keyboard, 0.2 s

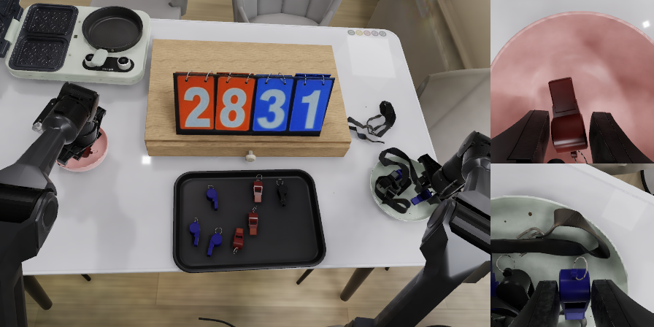R 526 819 380, 5 100 1, 45 -1 -89, 21. L -304 810 456, -25 96 9, 40 2 92, 25. Camera 869, 8 88 47, 100 -10 0

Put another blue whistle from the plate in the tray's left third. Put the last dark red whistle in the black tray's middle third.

R> a20 r28 w5 i3 q3 l5 x21 L> d9 r21 s5 i3 e5 j1 x25
